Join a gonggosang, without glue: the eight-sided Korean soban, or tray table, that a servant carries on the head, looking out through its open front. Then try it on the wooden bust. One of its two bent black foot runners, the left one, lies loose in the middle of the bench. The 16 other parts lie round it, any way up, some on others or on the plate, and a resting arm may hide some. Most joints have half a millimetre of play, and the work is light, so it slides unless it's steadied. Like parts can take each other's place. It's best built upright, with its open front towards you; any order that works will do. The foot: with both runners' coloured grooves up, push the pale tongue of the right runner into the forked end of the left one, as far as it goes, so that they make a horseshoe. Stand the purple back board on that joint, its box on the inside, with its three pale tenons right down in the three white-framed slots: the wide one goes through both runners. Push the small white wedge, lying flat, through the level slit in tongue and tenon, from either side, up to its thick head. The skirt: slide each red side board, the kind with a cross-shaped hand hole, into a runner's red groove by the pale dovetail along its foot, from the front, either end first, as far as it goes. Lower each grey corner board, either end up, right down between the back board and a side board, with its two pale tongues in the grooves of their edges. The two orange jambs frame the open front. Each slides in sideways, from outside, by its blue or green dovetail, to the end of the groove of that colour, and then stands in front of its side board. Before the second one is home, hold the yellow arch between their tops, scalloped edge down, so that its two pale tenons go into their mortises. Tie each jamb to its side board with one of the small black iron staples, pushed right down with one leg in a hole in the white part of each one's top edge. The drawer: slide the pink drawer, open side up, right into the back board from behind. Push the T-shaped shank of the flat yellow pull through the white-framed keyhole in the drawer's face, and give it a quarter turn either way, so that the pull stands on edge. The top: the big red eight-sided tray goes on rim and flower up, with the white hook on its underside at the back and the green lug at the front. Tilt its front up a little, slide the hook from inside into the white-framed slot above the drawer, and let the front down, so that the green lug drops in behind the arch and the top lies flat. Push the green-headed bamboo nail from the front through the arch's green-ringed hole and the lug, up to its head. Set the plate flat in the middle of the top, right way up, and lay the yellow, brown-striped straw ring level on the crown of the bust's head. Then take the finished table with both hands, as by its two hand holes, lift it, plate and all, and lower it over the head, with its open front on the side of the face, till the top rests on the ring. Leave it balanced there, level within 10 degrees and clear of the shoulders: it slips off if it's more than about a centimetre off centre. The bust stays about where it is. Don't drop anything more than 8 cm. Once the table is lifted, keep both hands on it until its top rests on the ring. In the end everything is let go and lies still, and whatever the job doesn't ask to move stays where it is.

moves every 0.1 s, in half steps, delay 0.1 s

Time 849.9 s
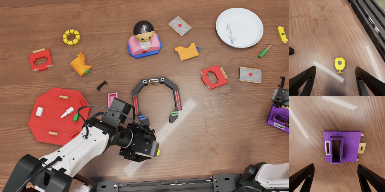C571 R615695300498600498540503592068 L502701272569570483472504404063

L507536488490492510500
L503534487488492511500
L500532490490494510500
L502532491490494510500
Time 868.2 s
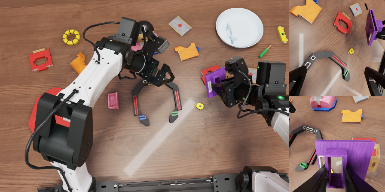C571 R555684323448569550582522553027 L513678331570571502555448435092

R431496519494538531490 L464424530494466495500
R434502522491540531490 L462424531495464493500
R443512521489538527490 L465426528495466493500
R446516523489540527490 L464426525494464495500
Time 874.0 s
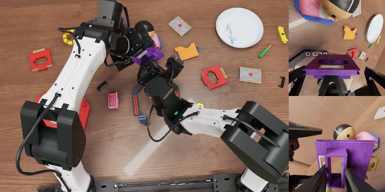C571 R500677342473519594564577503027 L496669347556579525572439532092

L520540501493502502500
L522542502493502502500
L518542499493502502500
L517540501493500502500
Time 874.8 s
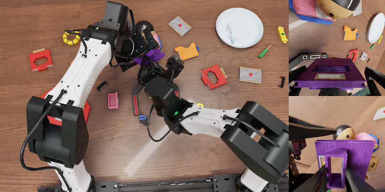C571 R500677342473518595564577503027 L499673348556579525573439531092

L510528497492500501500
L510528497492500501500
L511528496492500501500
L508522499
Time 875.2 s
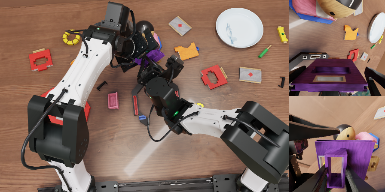C571 R500677342473519594564577503027 L500674348556579524573439531092

L503512500
hold
R504498501
R504498501
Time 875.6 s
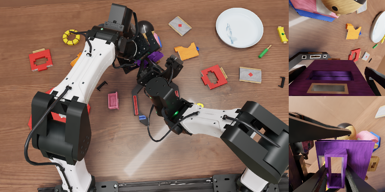C571 R499677341472519594564577504027 L501677347555580522573440533092

R504500501
R504500501
R504498501
R504498501
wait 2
L499500502502500501460
L500498500502500501460
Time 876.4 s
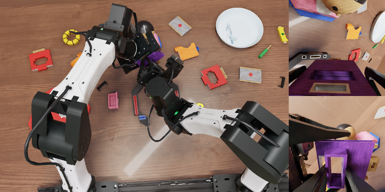C571 R500677342473518595564577503027 L501677348555580522573441533086

L500498500501500498460
L500498500501500498460
R496502499 L500498500500500500460
R496502499
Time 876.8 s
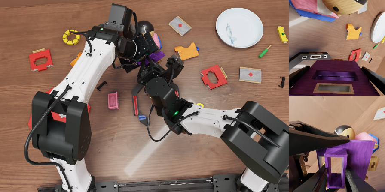C571 R500677342474518595564577503027 L501677348555580522573441533080

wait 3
R498502499500498500514
R498500499500498500509
R498502499500498500507
hold
R504500501
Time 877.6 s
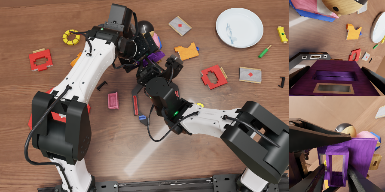C571 R499677341472519594563577504036 L501677348555580522573441533080

R504500501
R504502501
R512508489498502496500
R519514477495500493500
R521514471495500493500
R524508470497502495500
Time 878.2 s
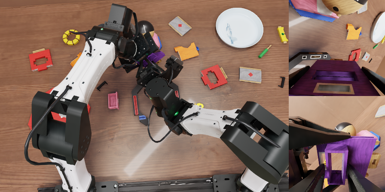C571 R499678340471520594564577504036 L501677348555580522573441533080

R524496470
R526496467
R530492462
R532492456
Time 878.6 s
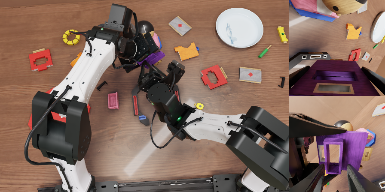C571 R501678336470521593565576504036 L501677347555580522573441533080

R526492467504498495540 L474488487503500502490
R522494479506490492540 L450478473503502505490
R517498488507486488537 L442472464503502505490
R509504482508476483519 L432468454506502502490
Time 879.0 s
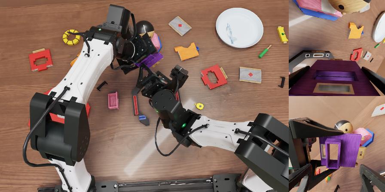C571 R502677332468519593565576507079 L498677346554581521574442534080

R506506479511472480509 L433470447506506499490
R505510478510470477500 L438480440503506500490
R502520478509470476500 L438482443503508500490
R500528477508468473500 L436484439503508500490
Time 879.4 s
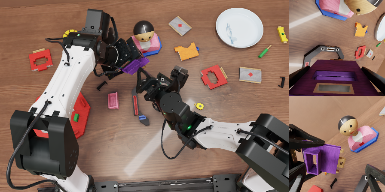C571 R502677330457517589568571519092 L487673339553582522574442534080

R500534477507468475500 L436486442503506500490
R500536477508468473500 L436484442506506499490
R497538478508466473500 L436486439506508499490
R497542478506468474500 L439486441506508499490
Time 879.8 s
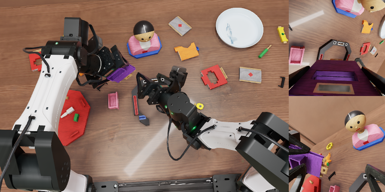C571 R501678328446516583569564533092 L475671331553582521574443535080

R497544475506466474500 L438486443506508499490
R496544473507466475500 L438488440506508499490
R496542473509466476500 L441490443506508499490
R491534480510466477500 L442488444507508498490
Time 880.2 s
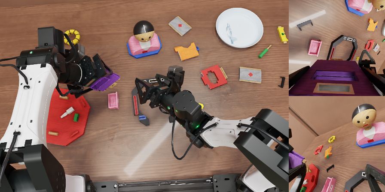C571 R500681327435517575568556547092 L463669323553582521574443536080

R484524485513466480500 L441488443508508496490
R480514489516468482500 L444490445508508496490
R480522487515462478500 L449500452508508496490
R480530484514458476500 L454508458507510498490
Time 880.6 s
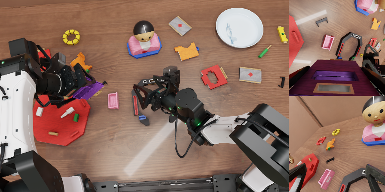C571 R498683325427519566565549558092 L453668317554582522573442537080

R478532483517454475500 L474510469504508498490
R476534479517452475500 L493508479504508498490
R476532479519450477500 L507506485501508496490
R475528480520450478500 L508506486500504497490
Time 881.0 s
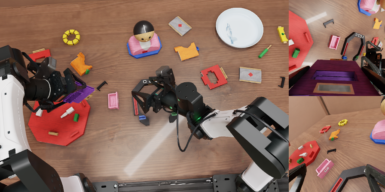C571 R495689324417525550556537574092 L446668313553581524574442533080

R475528480522450479500 L507506488
R478526480522450479500 L507506488
R481524482522450479500 L506502489
R481522485523450480500 L502498494
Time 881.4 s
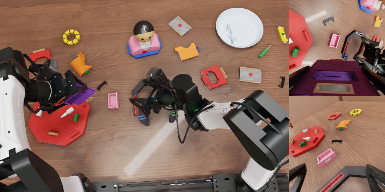C571 R491694322411534531540526588092 L447669312555581522574441533080

R480518487526450483500 L501496496
R481518485525450484500 L501496498
R483518486525450484500
R483516489525450484500
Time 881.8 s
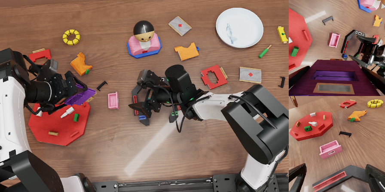C571 R488698320411543512521517596092 L447669312555580523574441532080

R483512489527448486500
R482508488527450488500
R485502493524462496500
R488502496520468498500
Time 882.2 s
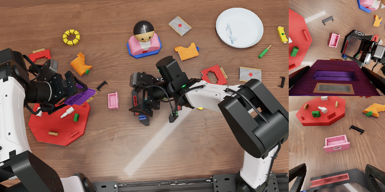C571 R485701318415553497502510600092 L447669312555580523574441532080

R492506494514470496500
R490504497511478499500
R483500502510486503500
R482500501508492503500
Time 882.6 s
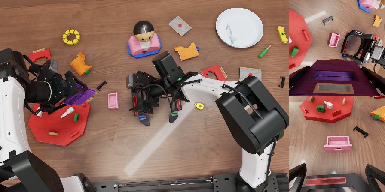C571 R484701319418556490489501599092 L447669312555580523574441532080

R480502499503496502500
R482502501
R487504500
R492504501
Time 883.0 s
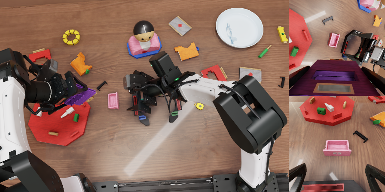C571 R481701319417555490487498599092 L447669312555580523574441532080

R494506501
R497506500
R497506500
R496504499
R497502500
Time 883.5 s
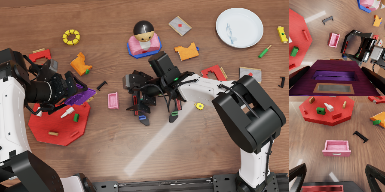C571 R481701319417555490487498599092 L447669312555580523574441532080

hold
hold
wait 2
R484510498500500497500
R471520498
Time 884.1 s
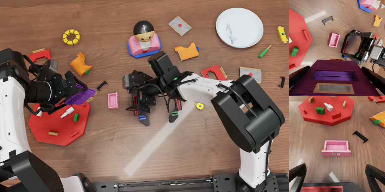C571 R481701320417555490487498599092 L447669312555580523574441532080

R476520499
R479522501
R481516505
R481514505
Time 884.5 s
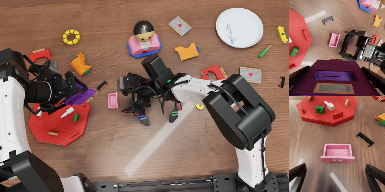C571 R476704319418556489486499599092 L447669312555580523574441532080

R484514500
R488512503
R488510503
R488510503
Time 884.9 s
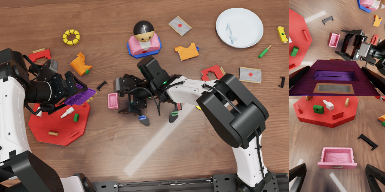C571 R473707318418556489486499599092 L447669312555580523574441532080

R488510503
R487510500
R492508501
R496504502
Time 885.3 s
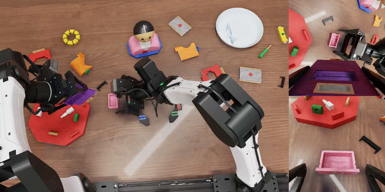C571 R471708318418556489486499599092 L447669312555580523574441532080

R499502504
R499502504
R499502504
R499502504
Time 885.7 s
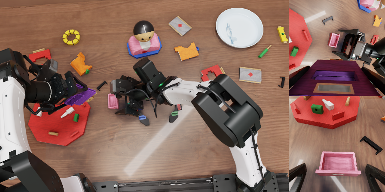C571 R470708318418556489486499599092 L447669312555580523574441532080

R500502503
hold
hold
R500500500500500500460
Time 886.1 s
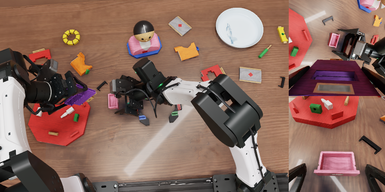C571 R470708318418557490487498599092 L447669312555580523574441532080

R500500500500500500460
R500500500500500500460
R500500500500500500460
R500500500500500500460
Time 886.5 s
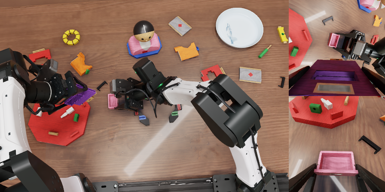C571 R470708318418557490487498599060 L447669312555580523574441532080

R500500500500500500460
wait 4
R500478500
R500454500
R500438500
